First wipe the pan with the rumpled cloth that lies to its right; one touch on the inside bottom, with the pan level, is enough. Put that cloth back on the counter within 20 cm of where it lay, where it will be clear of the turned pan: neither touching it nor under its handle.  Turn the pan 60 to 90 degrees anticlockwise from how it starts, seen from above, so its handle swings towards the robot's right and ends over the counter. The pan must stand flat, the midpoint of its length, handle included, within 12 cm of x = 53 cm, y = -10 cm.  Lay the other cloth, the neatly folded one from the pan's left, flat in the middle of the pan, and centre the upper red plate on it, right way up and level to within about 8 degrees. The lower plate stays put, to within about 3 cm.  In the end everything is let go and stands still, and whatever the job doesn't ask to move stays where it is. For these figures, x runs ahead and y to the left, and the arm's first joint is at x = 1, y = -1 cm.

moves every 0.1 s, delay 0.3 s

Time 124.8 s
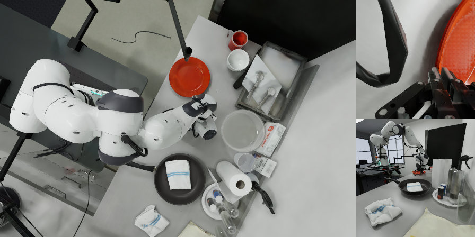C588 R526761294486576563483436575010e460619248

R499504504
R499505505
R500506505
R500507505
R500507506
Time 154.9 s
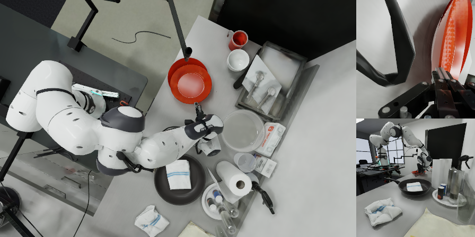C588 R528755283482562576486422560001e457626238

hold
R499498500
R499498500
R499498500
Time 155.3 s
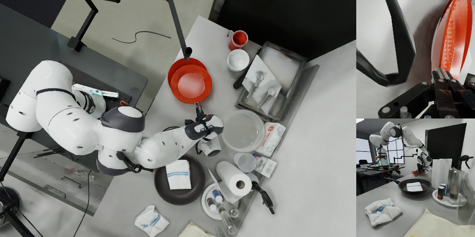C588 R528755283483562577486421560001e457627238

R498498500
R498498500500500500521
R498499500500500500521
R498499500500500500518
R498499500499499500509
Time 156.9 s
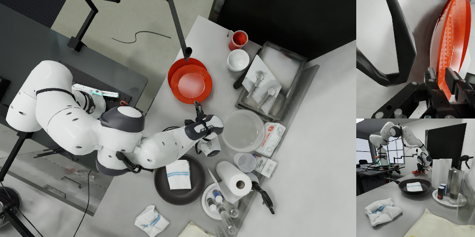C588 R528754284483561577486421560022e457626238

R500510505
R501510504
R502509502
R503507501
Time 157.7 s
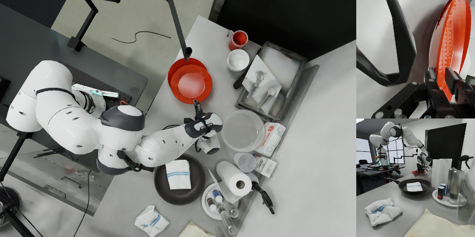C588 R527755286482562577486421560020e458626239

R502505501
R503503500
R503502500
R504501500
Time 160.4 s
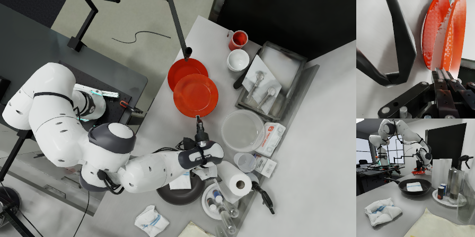C588 R527740260494552585496414552002e448621226

R468481477502513500498
R467482473501515500498
R471482479501512499498
R472481477501512499498
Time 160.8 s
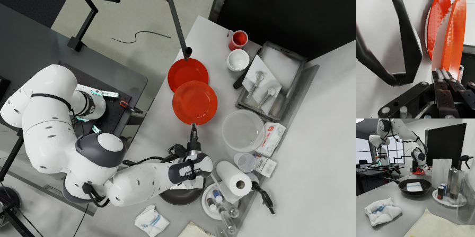C588 R521739250507551586504414551002e441616220

R473481475501512499498
R472481471501512499498
R476481478502510499498
R476482476502509499498
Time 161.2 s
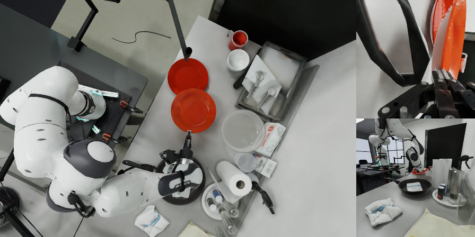C588 R516739240517551584510414550002e436613216

R477482474502508499498
R477482470501507499498
R481481478502506499498
R483480476502506498498
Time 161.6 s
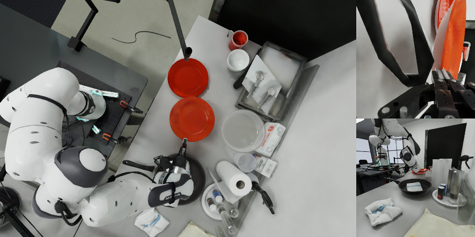C588 R510739228526552582516414549002e430611213

R484479473503506498498
R484479467503507498498
R487479473504505498498
R487479472504506497498
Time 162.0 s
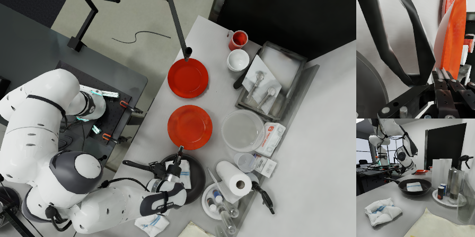C588 R505740218531553579520415550002e426610211

R488481470504506497498
R487482466504507497498
R490483473504506497498
R491485471505507497498
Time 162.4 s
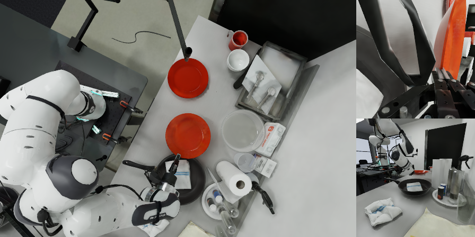C588 R501739207535554576523416549002e422610209

R491486469505507498498
R491487465505508498498
R493487472505506498498
R493486470505507498498
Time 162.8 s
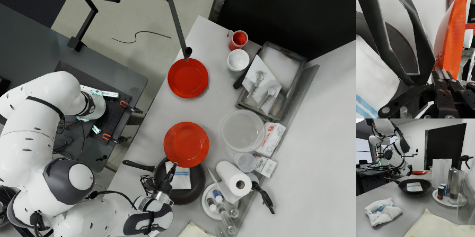C588 R496738194541554573526416548002e418612206

R493486468505507498498
R492486463505508498498
R494486471505507498498
R493486469505507498498
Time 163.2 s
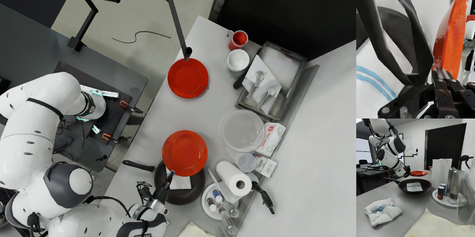C588 R492738183545555570529416547002e415615204

R493487467505508498498
R492487462505508498498
R494487470505507497498
R494488468505507497498
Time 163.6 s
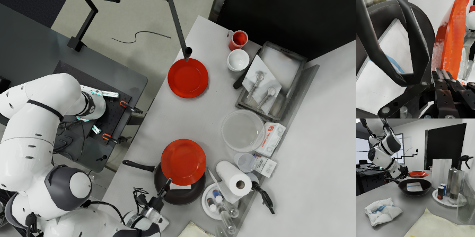C588 R489738173549555567531416545002e413618202

R494489466505508497498
R493489461505509498498
R495489469505508497498
R496499472504506498498
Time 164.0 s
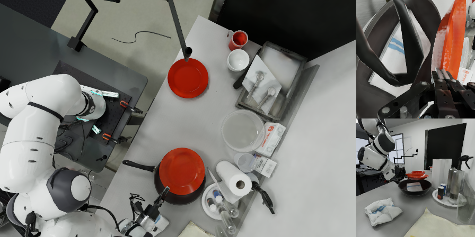C588 R485739160554555563535417543002e410623199

R497509475503505499498
R500509483503503499498
R502514491503502499498
R504515498502501500498
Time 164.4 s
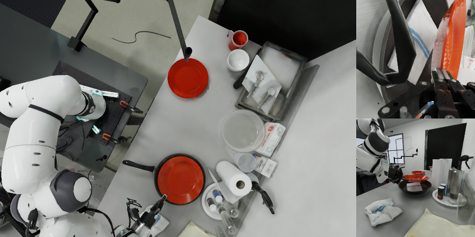C588 R482740150558556560538417541002e407628197

R504515500
R504507501
R504506500
R503504500
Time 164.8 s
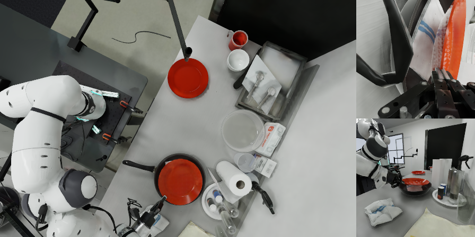C588 R481748147559556558539417540002e407636197

R503504500
R503501500
R503501501
R502500501
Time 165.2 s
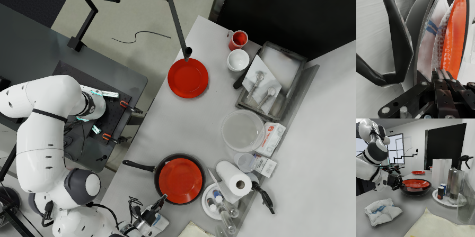C588 R481752147559556558539417540002e408641197

R502501501
R502501501
R502502502
R501500502
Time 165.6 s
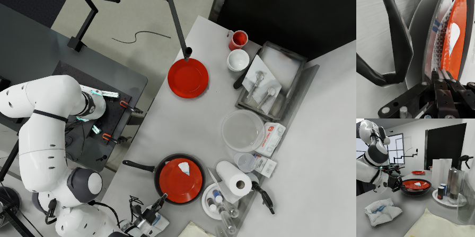C588 R482755147559556558539417540002e408644197

R501498503
R501496503
R501495503
R501495504
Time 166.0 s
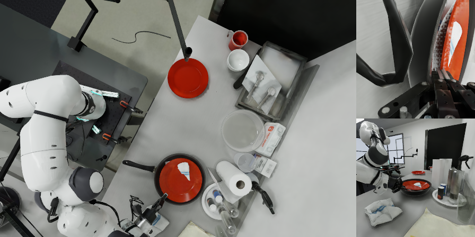C588 R482757146560556557539417540002e408646197

R501495504
R501495504
R500495503
R500496502
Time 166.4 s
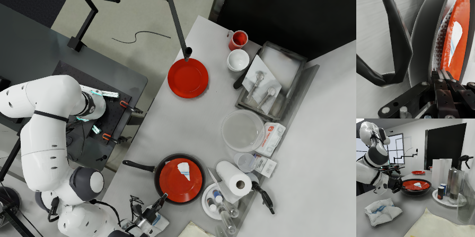C588 R482757146560556558539417540002e408646197

R499497501
R499497500
R499498500
hold
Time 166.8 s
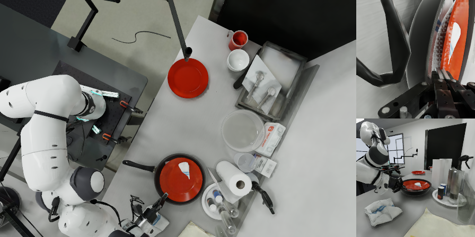C588 R482756147559555559539417539002e409646197

hold
hold
R500498500500500500514
R500498501500500500505
R500497501500500500509
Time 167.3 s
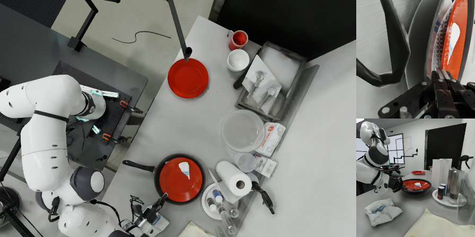C588 R482756147559555559539417539002e409646197

R500498501
R497496498500500500505
R494494496
R491492493
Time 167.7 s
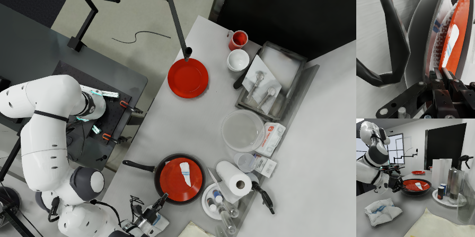C588 R482755147559555559539417539013e409646197

R489491490
R487487488499501501507
R486484488498501502507
R485468488493500507539
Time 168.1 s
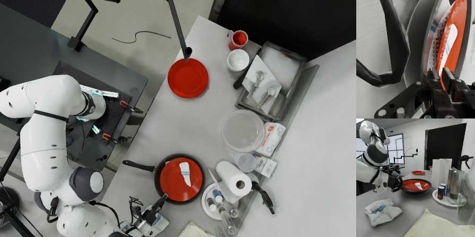C588 R481753146559555559539417539013e408645197

R484453489490500511533
R483441491487500515540
R481435494485500517540
R484455502488500514540
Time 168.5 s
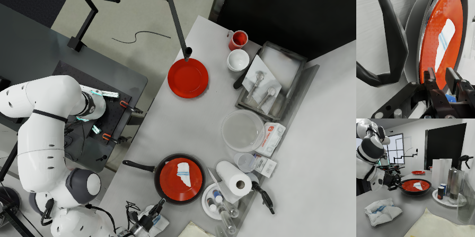C588 R478745140558559556542419542033e407637197

R487477510493500509537
R489498513496500505528
R490511512498500503519
R491514508498500503510
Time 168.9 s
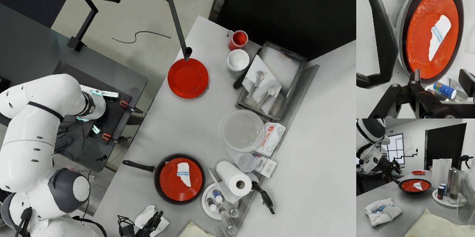C588 R476728135550571549550429550065e409620200

R494512505497500502500
R496506504
R499501503
R500498502
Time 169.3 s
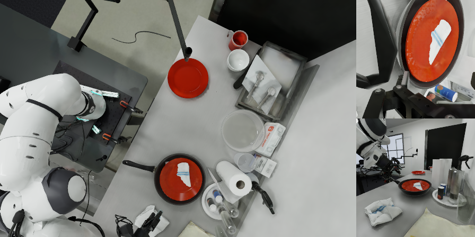C588 R474728137548573549553432550088e409615201

R501497500
hold
hold
R501502499
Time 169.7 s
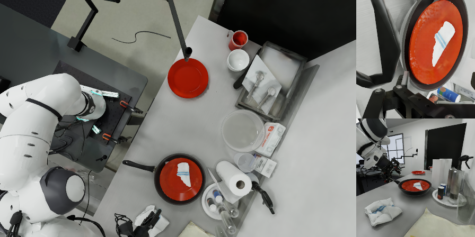C588 R473729138547574547553433552088e409613202

R501502499
R501502499
R501502499
R501502499
R501502499
R501502499
R501502499
R501502499
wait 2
R500499498
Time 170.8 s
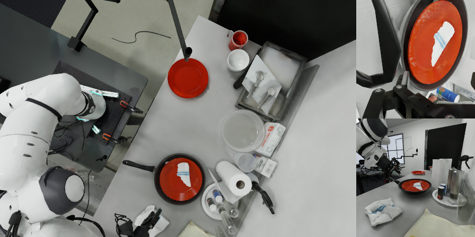C588 R473729139547574547553433553088e409613202

R500499498
R500499498
R501499498
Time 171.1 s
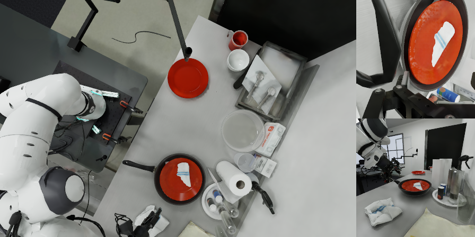C588 R473729139547574547553433552088e409613202

done
